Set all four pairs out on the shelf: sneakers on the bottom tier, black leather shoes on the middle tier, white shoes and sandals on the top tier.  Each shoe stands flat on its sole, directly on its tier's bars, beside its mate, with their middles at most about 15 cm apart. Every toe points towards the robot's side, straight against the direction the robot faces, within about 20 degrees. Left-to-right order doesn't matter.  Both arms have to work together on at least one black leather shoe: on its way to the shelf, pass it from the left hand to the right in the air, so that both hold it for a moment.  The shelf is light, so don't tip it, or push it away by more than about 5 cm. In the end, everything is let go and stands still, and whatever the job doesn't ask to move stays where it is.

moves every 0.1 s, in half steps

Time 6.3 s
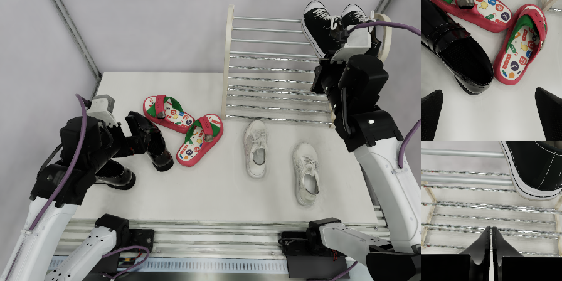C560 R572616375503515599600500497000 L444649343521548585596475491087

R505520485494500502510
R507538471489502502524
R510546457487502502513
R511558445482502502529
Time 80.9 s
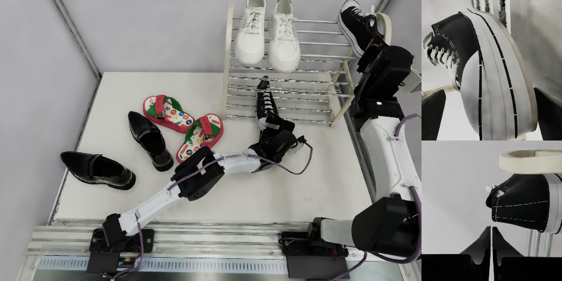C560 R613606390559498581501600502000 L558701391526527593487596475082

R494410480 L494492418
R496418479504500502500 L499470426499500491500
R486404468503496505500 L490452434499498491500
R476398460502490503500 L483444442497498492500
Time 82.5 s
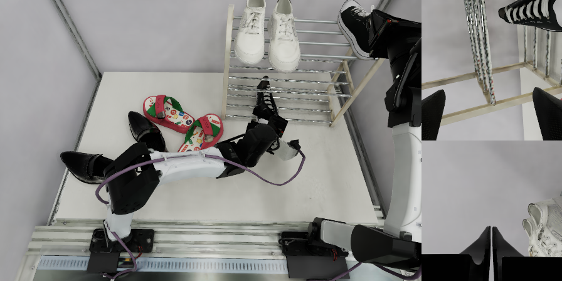C560 R592580377521499598501600501000 L542657366553526581489596476082

R442486459498464501500 L459494470492530505500
R435490456498462501500 L448504465489534509500
R445490460498468501500 L459512474491526508500
R442494459498466501500 L460504471492528505500
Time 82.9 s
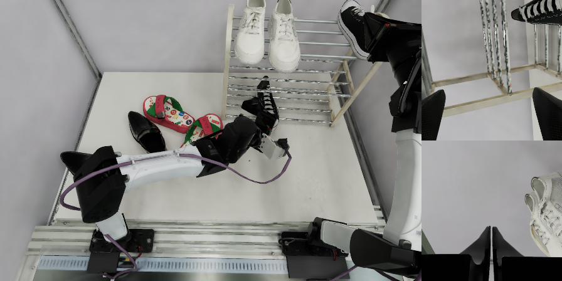C560 R586579373509499600501600501000 L535649363561525575489597477082

R442504459496464501500 L458510465493530507500
R439512459493462500500 L448518460490534511500
R449514466493468500500 L460522469492526510500
R445518464491468501500 L461514466493528507500
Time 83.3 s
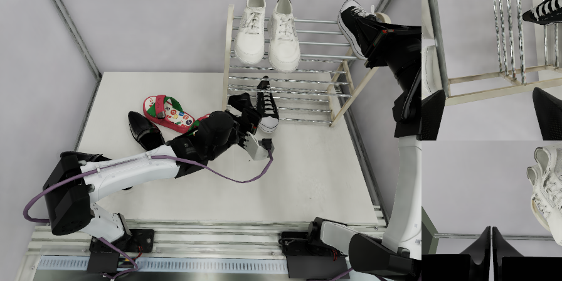C560 R580578368494499600501600501000 L527640359570521569489597480082

R444522462491466501500 L463522462493530507500
R438526457491462501500 L453532457490534511500
R450520464493468500500 L464536466489528509500
R449520462493466500500 L465528461491530508505
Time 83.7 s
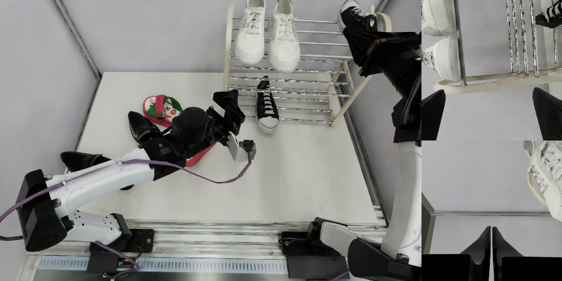C560 R573581364479501598502600500000 L517630355578515561492599485082

R446522459493466500500 L465534458491532508505
R440528456491462501500 L456540455489536509500
R450522461493468500500 L469544463489530509500
R448520457493466500500 L473538458491530508500
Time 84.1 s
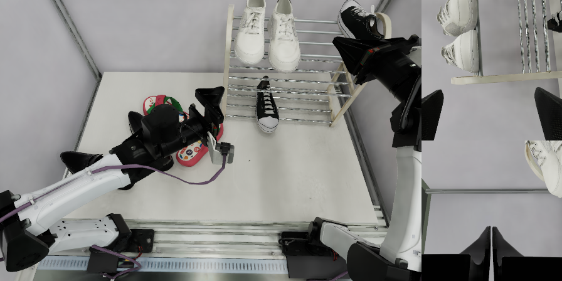C560 R567583360466502594503600499000 L508623350584510553495599489086

R444524455493464500500 L474544453489532509500
R439530451493460500500 L463548450488534510500
R451526458493468500500 L473550463488528510500
R449522455493468500500 L476542456488532508500
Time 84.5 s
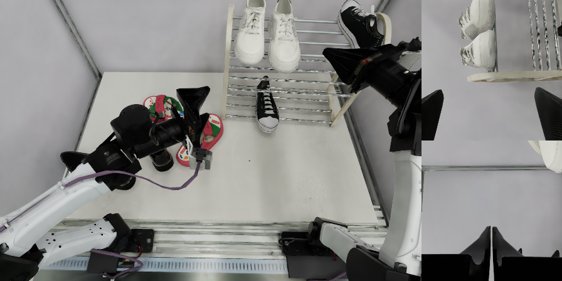C560 R562587355454504589504600498000 L500616344589504545498600494086

R445524452494464499500 L481550453487534509500
R436530446493460500500 L470550450485534510500
R449526455493466500500 L483554459483528511500
R448524453494466502500 L484548453485530510500
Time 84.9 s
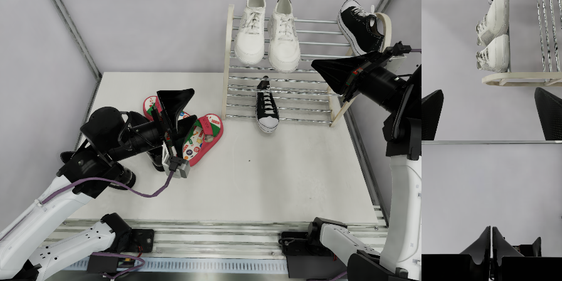C560 R555590350442505581506600497000 L491610336593499536501600499086

R448526450494464502500 L482550454485530510500
R439532444494460502500 L470542455484530508500
R450520454496466501500 L484550468482526509500
R451518451497466499500 L488546460482528509500
